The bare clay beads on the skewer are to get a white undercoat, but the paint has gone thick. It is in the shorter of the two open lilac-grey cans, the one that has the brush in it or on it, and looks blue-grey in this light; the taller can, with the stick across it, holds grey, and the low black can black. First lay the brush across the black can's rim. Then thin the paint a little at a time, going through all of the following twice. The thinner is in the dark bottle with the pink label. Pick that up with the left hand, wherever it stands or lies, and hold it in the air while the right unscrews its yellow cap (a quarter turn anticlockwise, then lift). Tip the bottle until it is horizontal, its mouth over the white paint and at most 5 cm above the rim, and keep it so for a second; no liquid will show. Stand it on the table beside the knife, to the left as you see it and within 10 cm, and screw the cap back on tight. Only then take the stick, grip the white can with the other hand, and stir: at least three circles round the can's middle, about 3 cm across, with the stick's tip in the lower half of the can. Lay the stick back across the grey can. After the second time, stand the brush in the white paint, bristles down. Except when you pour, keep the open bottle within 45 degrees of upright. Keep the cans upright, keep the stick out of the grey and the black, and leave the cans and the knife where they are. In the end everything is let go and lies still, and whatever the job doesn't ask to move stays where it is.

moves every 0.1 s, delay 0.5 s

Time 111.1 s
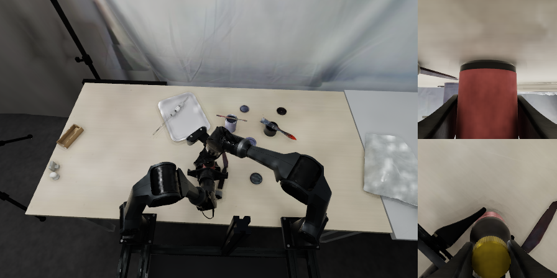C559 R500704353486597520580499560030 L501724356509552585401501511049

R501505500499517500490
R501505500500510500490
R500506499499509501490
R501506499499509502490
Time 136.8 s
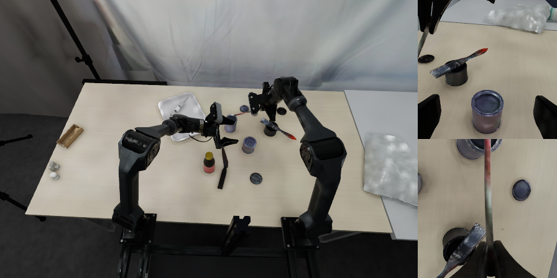C559 R556692405487595529492470595006 L527694378596528508508499400087

R475525499489509520496 L487489497
R481521499491507515496 L490490497
R485520501493506511496 L494492497
R489519502495505509496 L498493498
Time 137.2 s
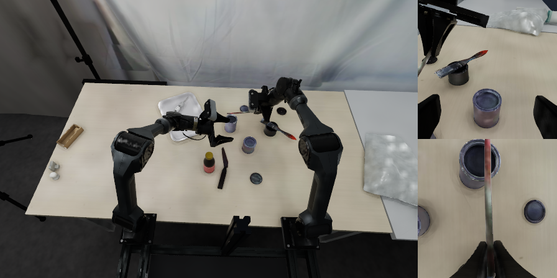C559 R550699405467592519507482598006 L521690377596528507508498400087

R490518502496504507496 L499493498
R492517502497504506496 L499494498
R496513502498503504496 L499494498
R498513502499503502496 L500494499
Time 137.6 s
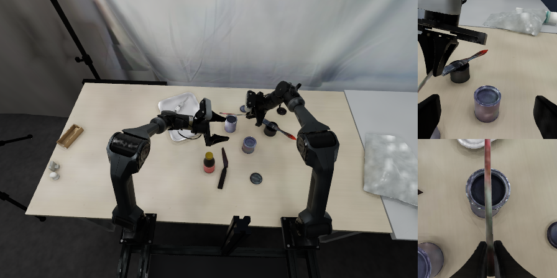C559 R543705404452587513516495599006 L518688377596528507508498400087

R499514503 L500497500
R500516503 L500498500
R500516503
R499516502
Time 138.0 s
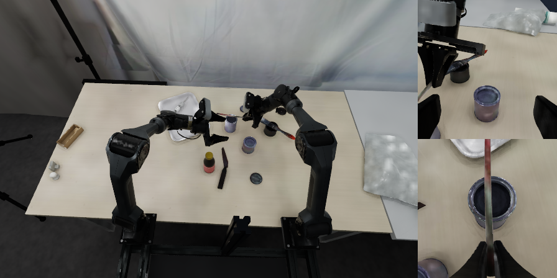C559 R540708404447584511519499598006 L518688377596528507508499400087

R499513502
R499510502
R499508502
R499508502
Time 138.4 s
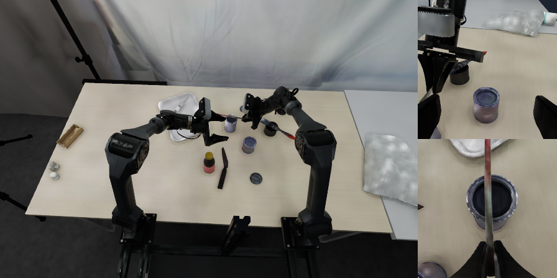C559 R540711404447584511520500598006 L518687377596528507507500400087

R499507502
R499508502
R499506501
R499504501
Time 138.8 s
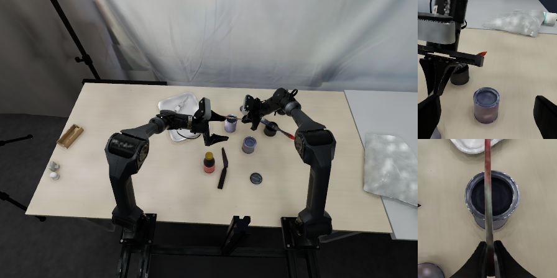C559 R540712404447584511520499598006 L518687377596528507507500400087

hold
hold
hold
hold
R500499500500500501526
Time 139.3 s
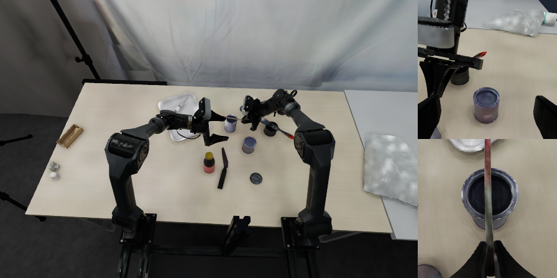C559 R540714404447584512521500598006 L518687377596528507507500400087

R500499500500500501526
R501499500500500501518
hold
hold
hold
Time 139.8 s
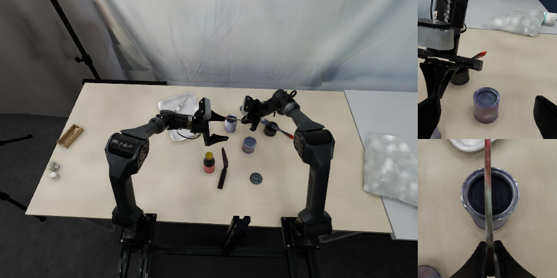C559 R540714404446584512521500598012 L518687377596528507507500400087

hold
R506490499
R510480498
R517472496500502499500
